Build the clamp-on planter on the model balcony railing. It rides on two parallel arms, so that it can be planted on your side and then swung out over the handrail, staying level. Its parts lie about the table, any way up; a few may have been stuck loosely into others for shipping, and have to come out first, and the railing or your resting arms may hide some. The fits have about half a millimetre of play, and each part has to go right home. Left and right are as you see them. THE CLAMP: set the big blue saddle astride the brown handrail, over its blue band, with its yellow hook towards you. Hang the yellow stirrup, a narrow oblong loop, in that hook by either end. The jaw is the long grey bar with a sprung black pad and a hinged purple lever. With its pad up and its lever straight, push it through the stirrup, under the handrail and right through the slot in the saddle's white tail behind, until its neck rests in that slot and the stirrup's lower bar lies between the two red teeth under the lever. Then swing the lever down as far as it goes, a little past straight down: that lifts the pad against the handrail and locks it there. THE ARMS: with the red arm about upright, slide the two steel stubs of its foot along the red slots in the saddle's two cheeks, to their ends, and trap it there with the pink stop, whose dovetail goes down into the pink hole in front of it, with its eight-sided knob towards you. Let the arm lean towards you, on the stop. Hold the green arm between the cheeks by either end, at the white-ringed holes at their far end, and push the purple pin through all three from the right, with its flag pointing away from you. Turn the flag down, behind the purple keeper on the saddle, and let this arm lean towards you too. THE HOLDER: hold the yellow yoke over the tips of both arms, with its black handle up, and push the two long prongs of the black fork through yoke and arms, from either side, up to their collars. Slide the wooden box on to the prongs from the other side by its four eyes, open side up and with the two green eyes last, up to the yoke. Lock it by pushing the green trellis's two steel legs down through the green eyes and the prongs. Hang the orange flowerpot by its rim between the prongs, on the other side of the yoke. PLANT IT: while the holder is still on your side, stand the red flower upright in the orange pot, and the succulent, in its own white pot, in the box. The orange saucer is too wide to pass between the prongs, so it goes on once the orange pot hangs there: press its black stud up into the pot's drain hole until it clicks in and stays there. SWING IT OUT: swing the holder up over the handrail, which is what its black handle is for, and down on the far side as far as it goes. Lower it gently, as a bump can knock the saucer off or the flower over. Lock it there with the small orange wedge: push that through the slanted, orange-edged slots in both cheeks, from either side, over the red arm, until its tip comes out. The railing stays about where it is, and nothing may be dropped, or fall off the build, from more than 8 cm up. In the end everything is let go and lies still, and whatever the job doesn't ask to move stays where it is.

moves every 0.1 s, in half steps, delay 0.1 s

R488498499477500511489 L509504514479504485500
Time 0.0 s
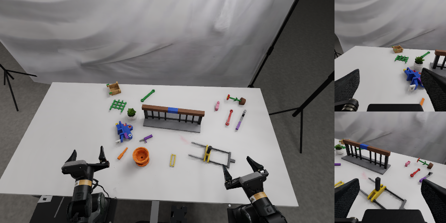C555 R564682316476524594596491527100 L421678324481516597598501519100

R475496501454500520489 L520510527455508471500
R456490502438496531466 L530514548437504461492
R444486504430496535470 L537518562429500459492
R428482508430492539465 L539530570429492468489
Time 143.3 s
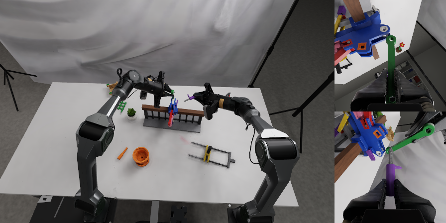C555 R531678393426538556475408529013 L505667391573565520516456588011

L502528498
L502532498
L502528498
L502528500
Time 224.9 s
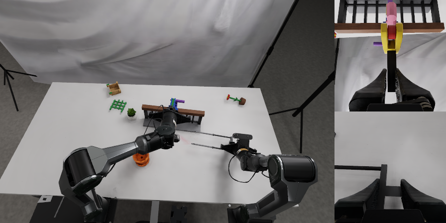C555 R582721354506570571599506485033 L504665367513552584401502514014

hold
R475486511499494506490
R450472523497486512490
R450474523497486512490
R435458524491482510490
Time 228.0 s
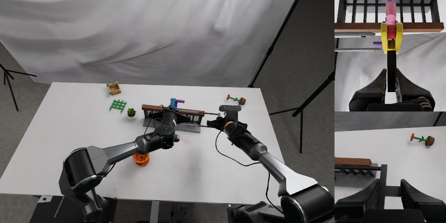C555 R560684365503570571599505491033 L504665367513552585401502514014

R487502495 L500500502
R492502498
hold
hold
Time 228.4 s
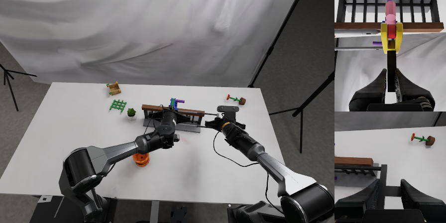C555 R558684365504570572599504490033 L504665367513552585401502514014

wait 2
R496500499
R490500500
R485500501
R485498503
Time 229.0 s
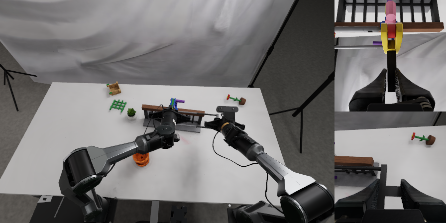C555 R558684365504570571599504490033 L504665367513552585401502514014

R482496506
R480496506
R482498506
R483498504
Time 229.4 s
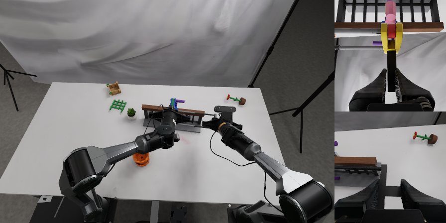C555 R555684365504570571599505489033 L504665367513552585401502514014

R483496504
R483496504
R483496504
R483496504
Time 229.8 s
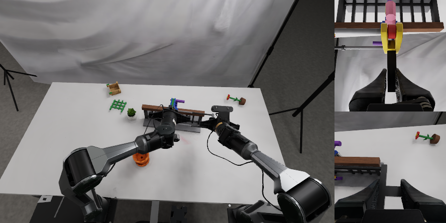C555 R552684365504570571599505489033 L504665367513552585401502514014

R487496505
R487498505
R485498505
R485498505
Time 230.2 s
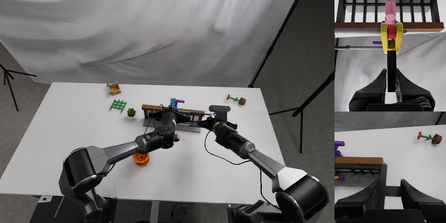C555 R550684366504570571599505489033 L504665367513552585401502514014

R485498505
R483498504
R485498505
R485498505
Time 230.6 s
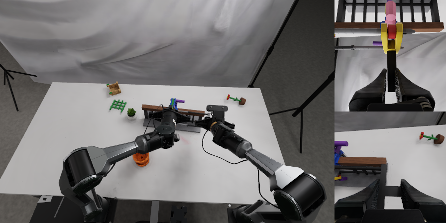C555 R547684366504570571599505489033 L504665367513552585401502514014

R485498505
R485498503
R483498504
R483498504
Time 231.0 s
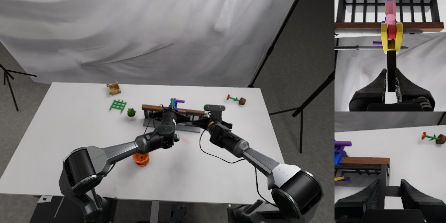C555 R545684366504570571599505489033 L504665367513552585401502514014

R483498504
R483498504
R483498504
R483496502
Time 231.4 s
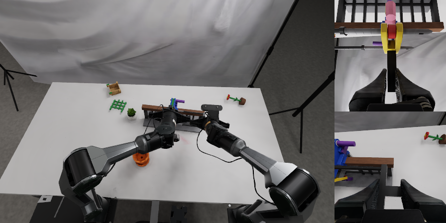C555 R542684367504570571599505489033 L504665367513552585401502514014

R483496502
R483496504
R483498504
R483498504
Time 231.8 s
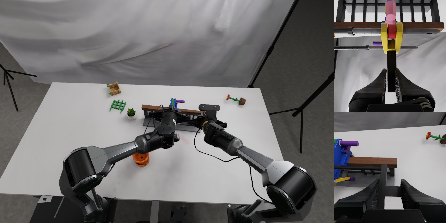C555 R540684367504570571599505489033 L504665367513552585401502514014

R483498502
R481498504
R483500504
R481498504
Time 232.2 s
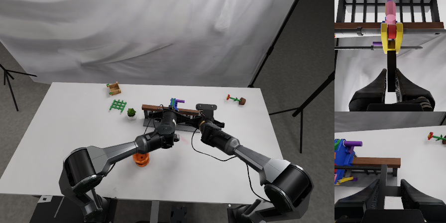C555 R537684368504570571599505489033 L504665367513552584401502514014

R483498502
R481500504
R481498504
R483498502
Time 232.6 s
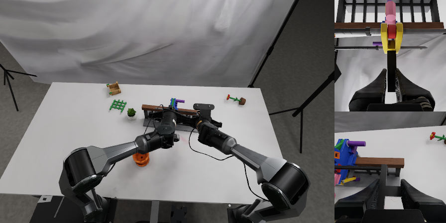C555 R535684368504570572599505489033 L504665367513552584401502514014

R481498504
R479500503
R477500503
R479502503
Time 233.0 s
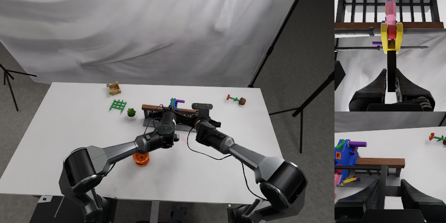C555 R534684368507570571599503488033 L503665367513552585401502514014

R479502503
R479504503502494502490
R479504503502494502490
R479504503502494502490
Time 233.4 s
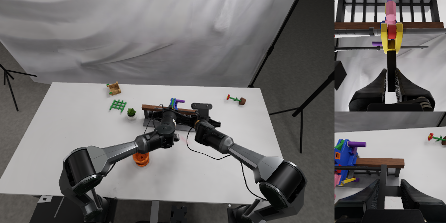C555 R534683368508570571599502487033 L503665367513552585401502514014

R479504503502494502490
R479504503499494504490
R481504504500494502490
R481504504500494502490
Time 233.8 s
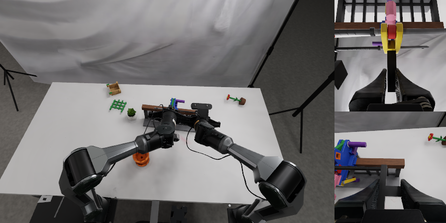C555 R534683368508569572599502487033 L503665367513552585401502514014

R483502502
R489502502
R496500499
hold
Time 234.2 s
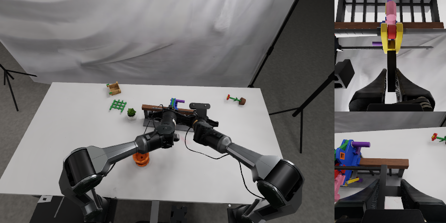C555 R532684369506569572599504489033 L503665367513552585401502514014

L500500500502500500514
L500500500502500500514
L500500500502500500511
hold
L500504498
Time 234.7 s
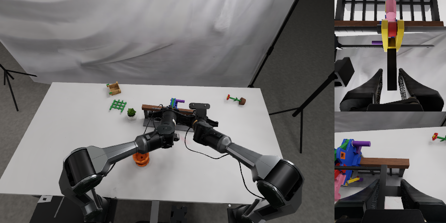C555 R531684369505570571599504489033 L503665367513551585401502513026

L500504498
L499492477
L497482458
L484466453499492494500
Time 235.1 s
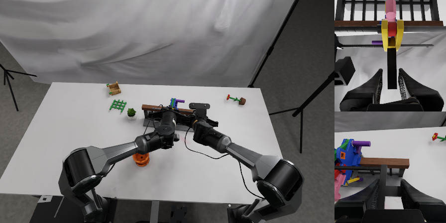C555 R531684369505570571599504489033 L503664366513551585401502514026

L470460458496484489500
L440458493496462472500
L417456524495442460500
L404460544497428448500
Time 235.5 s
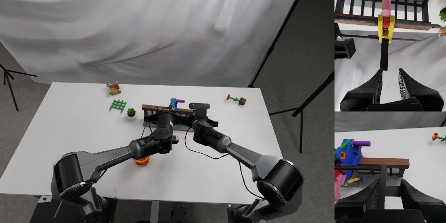C555 R531684369505570571599504489033 L498657362506550586400510502026

L396464552498422444500
L396478552501422443500
L400490553501424443500
L409508557503426441500
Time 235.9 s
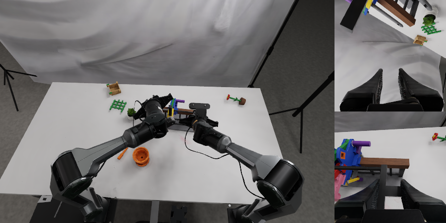C555 R531684369505570571599504489033 L481651370485551585416538462026

L416518561505428440500
L422530562507428440500
L422536564509428441500
L420546562511428441500
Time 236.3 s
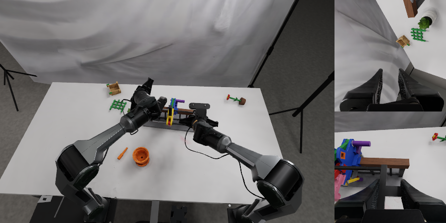C555 R531684369505570571599503489033 L466653380468555577454562436026

L421552560513426441500
L426558563516428440500
L430562566518428438500
L435566571522430437500
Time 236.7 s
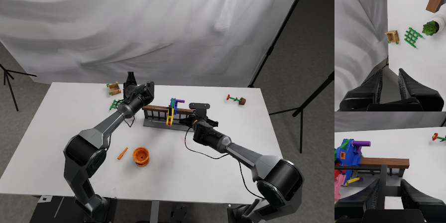C555 R531684369505570571599503489033 L452661389456562565504574433026

L440570577527432436500
L446574584531436435500
L447574588533438436500
L446576592535438434500
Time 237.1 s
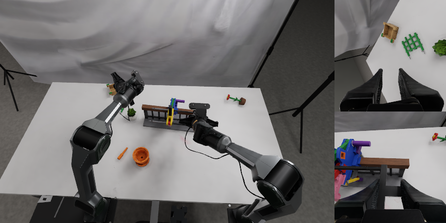C555 R531684369505570571599503489033 L440673401453569555551572454026

L446578594537440435500
L445582596542440434500
L443586600544442434500
L438590603546444434500
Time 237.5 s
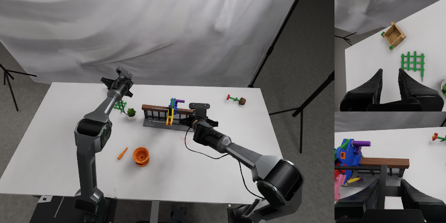C555 R531684369505570571599503489033 L430687414457573553583555491026

L435594604546446434500
L438590595545452438500
L443584588543460444500
L455566570536470457500
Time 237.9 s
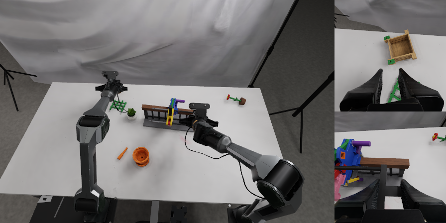C555 R531684369505570571599503489033 L418704428464574557593524528026

L469550556530480466500
L488522536521490478500
L497502524513496487500
L502492517510498492500
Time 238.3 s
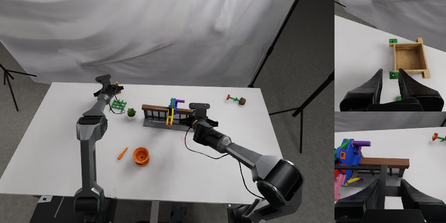C555 R531684369505570571599503489033 L412714435468572561591506541026

L503490515507500495500
L501492513507500495500
L502494511505500497500
L500496508
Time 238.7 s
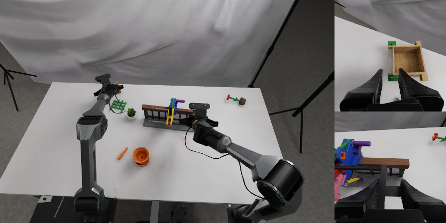C555 R531684369505570571599503489033 L413713436469571563591503541026

L499498506
hold
hold
hold
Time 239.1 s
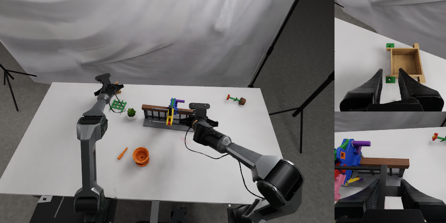C555 R531684369505570571599503489033 L413713437470571564591502542026

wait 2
L495512513502502500500
L491520523
L490526526502502502500
L491524523
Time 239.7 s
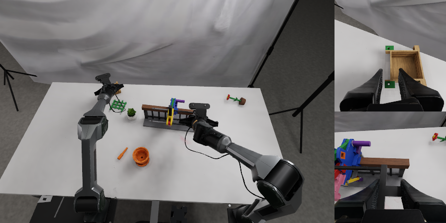C555 R531684369505570571599503489033 L412715439470570565591501541026

L492520517
L491516510
L492514508
L492514506
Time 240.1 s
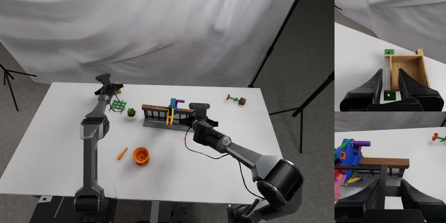C555 R531684369505570571599503489033 L411718443470569566591501541026

L492516506
L492516506
L496512501498498502474
L497508497498498502474
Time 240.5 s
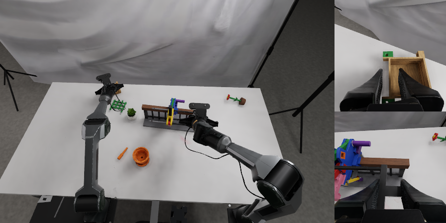C555 R531684369505570571599503489033 L411720445470569566591501540019

L497504495498498502488
L495502495
L495502495
L495504495
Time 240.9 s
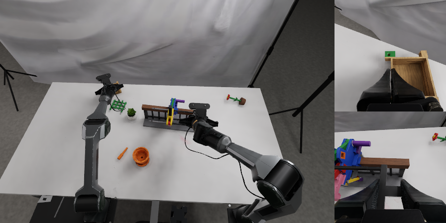C555 R531684369505570571599503489033 L410720445470569566591501541003

L497504495
L497504497
L498502498
L498502498
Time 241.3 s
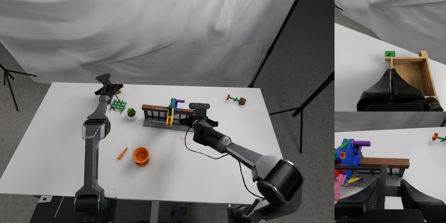C555 R531684369505570571599503489033 L410720445469569565591502541003

L498504498
L498502498
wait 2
L503474497
L505446495498502500498
L540422485500508500498
L577398478504516501498
L608384465509522498498
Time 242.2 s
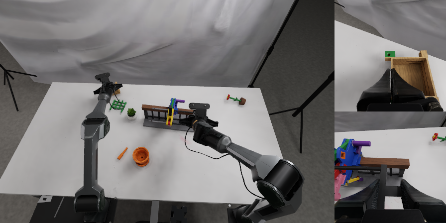C555 R531684369505570571599503489033 L411716441469572562591505541003

L628384453509528498498
L627392437509528498498
L622398425509528498498
L613408411509528498498
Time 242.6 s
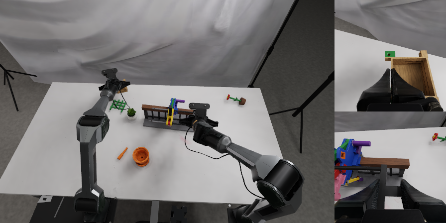C555 R531684369505570571599503489033 L428700431477572565596505529003

L606414403509528496498
L597424391509526496498
L590432383509526496498
L580444373509528496498
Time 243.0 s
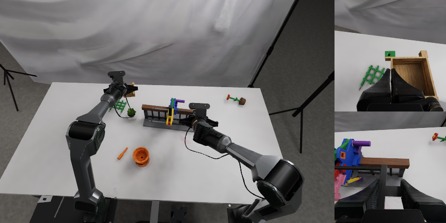C555 R531684369505570571599503489033 L442688413486572568599505515003

L575454367507528495498
L564466363508528494498
L559476359508528494498
L547486375508524494498
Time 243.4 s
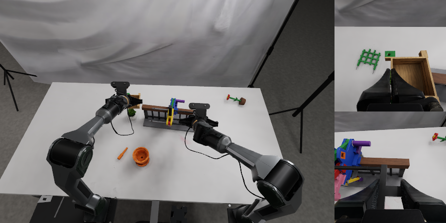C555 R531684369505570571599503489033 L451682389495572569600505502003

L537490391508522494498
L544492434506514493498
L557490464506510493498
L550488489505506495498
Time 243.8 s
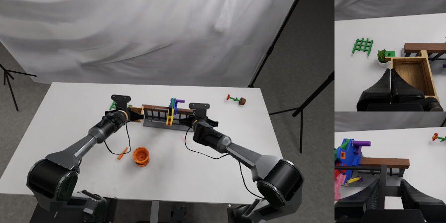C555 R531684369505570571599503489033 L456681373503572570600504492003

L530490494505504495498
L515492499
L512492501
L512492501
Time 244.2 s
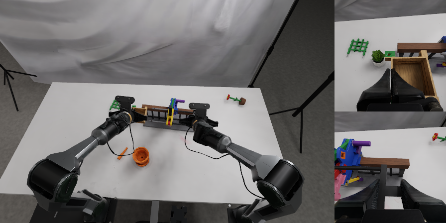C555 R531684369505570571599503489033 L459681372504571570600504491003

L512492501
L512492501
L510494500
L508496500
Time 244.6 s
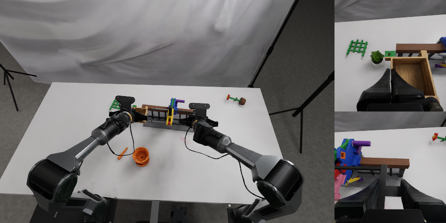C555 R531684369505570571599503489033 L460680372505570571600503491003

hold
hold
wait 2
L505498497
L509496496502500498498
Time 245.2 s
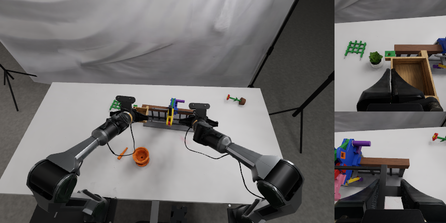C555 R531684369505570571599503489033 L461680372506570571599502490003

L507496495
L509498496
L513500497
L511500498
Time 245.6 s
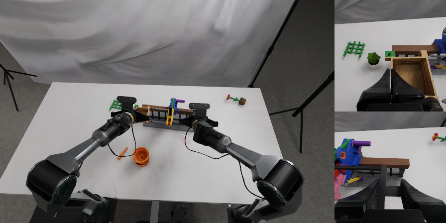C555 R531684369505570571599503489033 L463679371507569572599501490003

hold
hold
L496502501
L495502503
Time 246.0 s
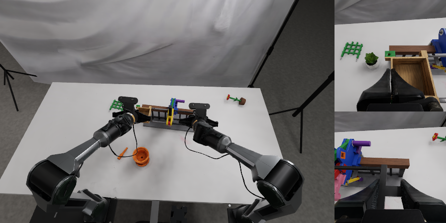C555 R531684369505570571599503489033 L464679371508568573599500489003

L495502503
hold
hold
hold
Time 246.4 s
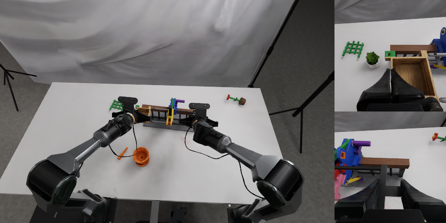C555 R531684369505570571599503489033 L464679371507569572599501490003

hold
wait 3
L504500499
L511500498
L513500499
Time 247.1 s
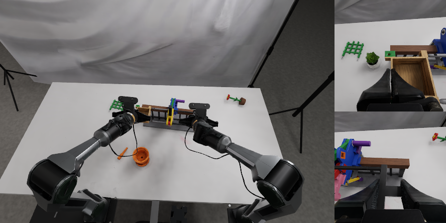C555 R531684369505570571599503489033 L464679371506569572600501490003

L517500498
L521500497
L521500497
L519498496
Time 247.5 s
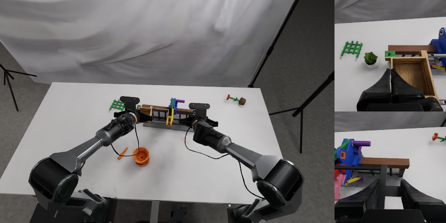C555 R531684369505570571599503489033 L466680371506569572600501490003

L519498496
L521498497
L519498496
L521498497
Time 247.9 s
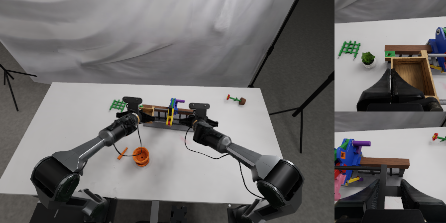C555 R531684369505570571599503489033 L468680371506569572600501491003

L521498497
L519498496
L519498496
L521498497
